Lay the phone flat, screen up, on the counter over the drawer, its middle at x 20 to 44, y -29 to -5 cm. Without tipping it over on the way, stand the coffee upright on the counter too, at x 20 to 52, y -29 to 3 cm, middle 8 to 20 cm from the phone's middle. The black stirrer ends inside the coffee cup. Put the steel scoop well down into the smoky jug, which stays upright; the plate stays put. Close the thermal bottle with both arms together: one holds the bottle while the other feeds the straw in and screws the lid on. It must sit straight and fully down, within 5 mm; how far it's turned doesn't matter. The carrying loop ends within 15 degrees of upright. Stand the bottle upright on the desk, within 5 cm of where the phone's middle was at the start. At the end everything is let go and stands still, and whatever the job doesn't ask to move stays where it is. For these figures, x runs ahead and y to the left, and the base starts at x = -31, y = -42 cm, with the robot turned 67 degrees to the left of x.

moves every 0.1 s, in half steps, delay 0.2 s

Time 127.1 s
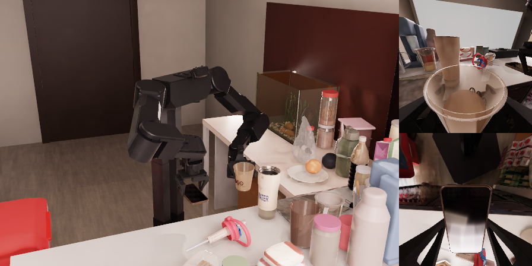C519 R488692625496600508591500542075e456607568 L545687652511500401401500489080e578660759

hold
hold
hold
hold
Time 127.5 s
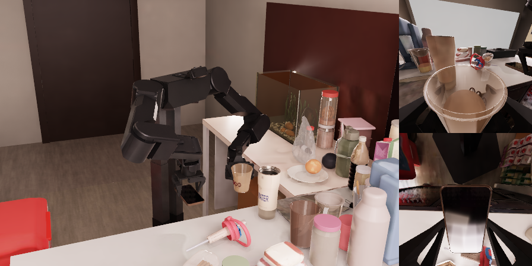C519 R486692623496600508592500540075e451607567 L543687649509500400400500491080e578660755

hold
R493502487500504500500 L489500491
R487508474500508500500 L478500482501504499500
R477514448499514501500 L458500466500510500500
R470518432499518501500 L445500455499512501500
R479516451499516501500 L460500466499508501500
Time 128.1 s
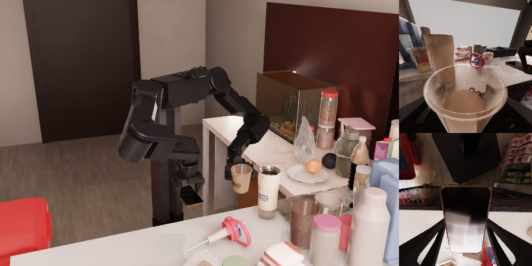C519 R484693620497600509592499538075e448606567 L541688648508502400400500492080e578661753

R476516454499516501500 L465506467500508500500
R475518447501514501500 L460510463500510497500
R479514451499516501500 L466504466499508499500
R478514447497518500500 L460504466500508500500
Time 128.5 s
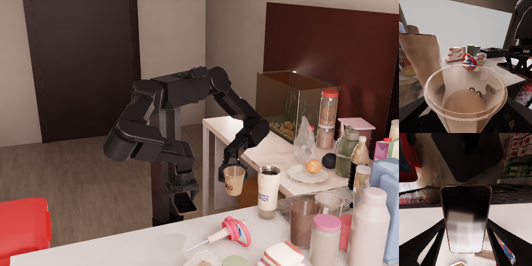C519 R480696611497600510595500531075e437605567 L533688641501501400400499499080e576665746

R474518445500514500500 L458506463500510500500e480522464
R475516449497514503500 L463502466497508500500e480522469
R469516449498516504500 L466504466500506500500
R470520446501516501500 L463508463501506499500
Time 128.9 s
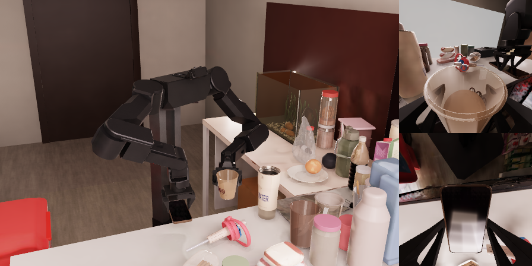C519 R476699601499600508597499522075e428604568 L525689635494501400400499506080e574668739

R472516449497514503500 L469502466
R465518445497516506500 L463498463497508500500
R470522444500516503500 L458504460499510499500
R472516449497514503500 L466504466500508497500
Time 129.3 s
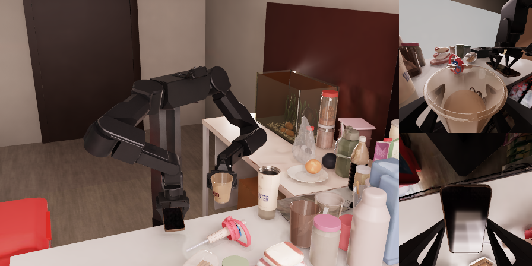C519 R472702592499600509599500515075e422603569 L519689629491501400400499509080e571672733

R465520448497514503500 L460504466499508499500
R468524445500514500500 L456506461499510499500
R464534443497516503500 L444506448500512500500
R466540455497514506500 L444504445500512500500
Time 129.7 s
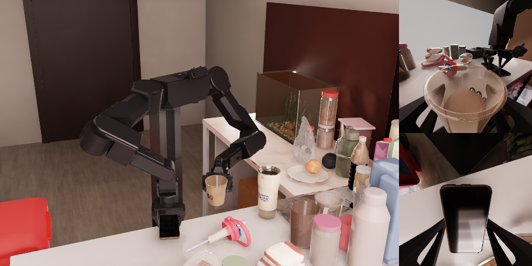C519 R469705584501600510600499508075e419603570 L512690624485501401401499515080e569673726

R478544479500508506500 L453506446499512499500e471510448
R488544487 L455512446501512499500e471508451
R496528496 L465516442501510499500
R499512499e500514500 L471508437499510499500
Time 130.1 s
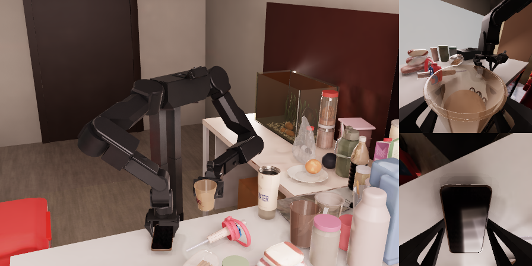C519 R464712577500600509600500500075e418605571 L500691615474501403403499526080e564675715

R497504497e494508503 L477506431499508499500
L479508433499508499500
L489506456
L493506460501504499500
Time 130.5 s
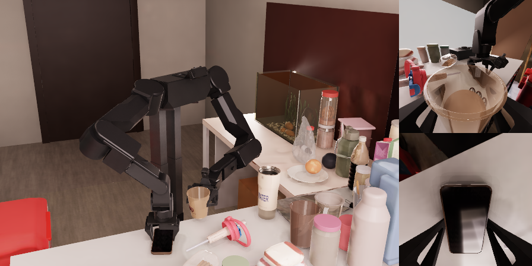C519 R464714577499600508600501501075e419607570 L494693605466501406406500534080e560675706

L490508463500506500500
L488502454499504499500e479496465
L490500468
L498504477500500500500
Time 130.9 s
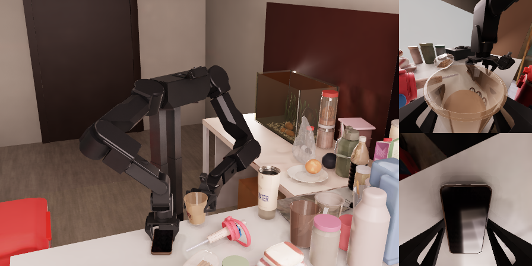C519 R464715577499600508600501500075e419607570 L491696598461501408408500539080e558674699

L496510481
L495510477500500500500
L494504479
L496506484
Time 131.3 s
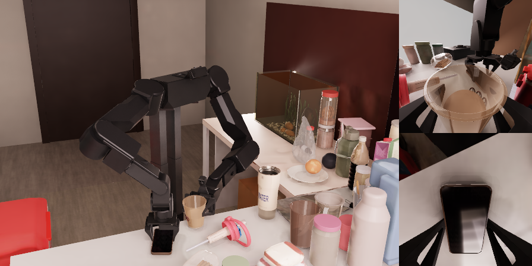C519 R464715577499600508600501500075e419607570 L490697595460502408408500540080e556673696

L498508489
L498512491
L498512491
L497512494
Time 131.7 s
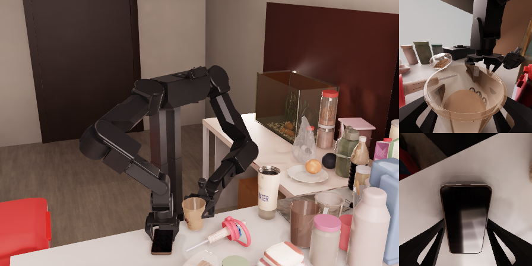C519 R464715577499600508600501500075e419607570 L490698594459500409409500541080e555674695

L499510496
L499510496
L499510496
L499510496
L500510497
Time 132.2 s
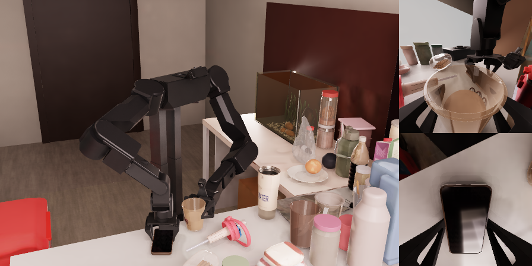C519 R464715577499600508600501500075e419607570 L489698593459499409409500541080e555674694

L503510500
L503508500
L504508499
R499500501500500500526 L504506499501500499521
R500500500500500500526 L506506500501500499521
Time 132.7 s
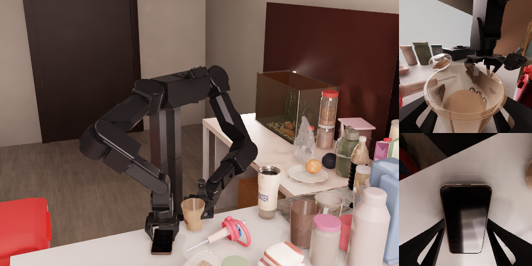C519 R464715577499600508600501500075e419607570 L489698593459499409409500541080e554674694

R504498502501498499517 L501500501500500500513
R507498502 L496494504
R508498500 L497494503
R508498500 L499494501
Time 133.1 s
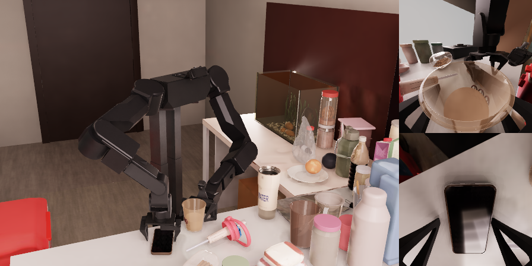C519 R462715577498600509600502499098e418607571 L490700592460501408408501540099e554674694

R508498500 L500496503
R508474500 L508496523
R508450500 L517494545
R511430503499500496500 L533500565
R520418501497500491500 L544512577
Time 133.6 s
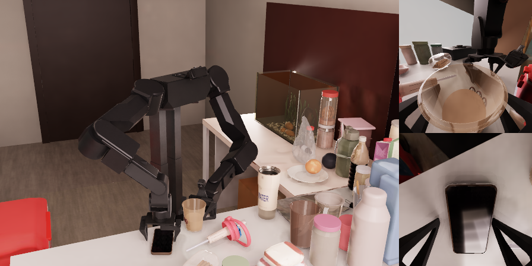C519 R461714577497600509600503499099e417606571 L489698594459500409409500541099e555673695

R520418504500500492500 L535510579
R521442505500498492500 L515502554
R527466502498506489496 L519500550501500501500e516504556
R527478502500516489500 L530498556501496501500e519504567
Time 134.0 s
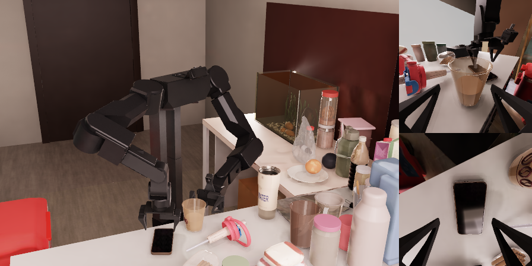C519 R462702576498600509600503497099e413601572 L498699605460500408408500540099e563673707

R528480495502518487500 L553502569504490502500
R519486491499512490500 L545502546503494497500
R513492488499516493495 L542492537501494499500
R516496494503522492495 L549486539500490500500
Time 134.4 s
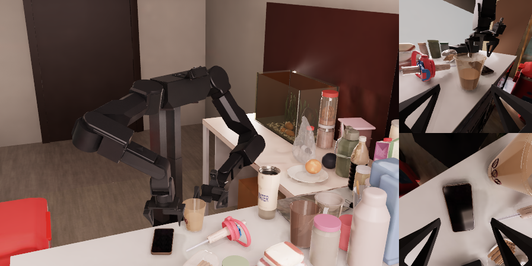C519 R468698576506599510599495488096e411600573 L503699616462502407407499538099e567673717

R519496488499522490500 L566488551501486499500
R512494489499514493500 L551502540504490499500
R512494492500514494500 L542496537503492500500
R517494489502522493500 L548488540500490500500
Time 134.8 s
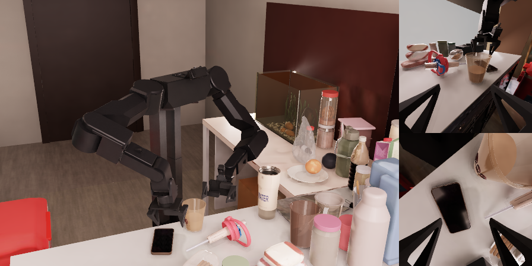C519 R471698575513599510596490475090e411601573 L513698623468503405405500532099e572671727

R520496489502524493500 L564490552503488500500e515482576
R513496491500514494500 L552502539504490499500e509488560
R516494494500512494495 L547496536503490500500
R522492491499520493495 L548490540503490500500
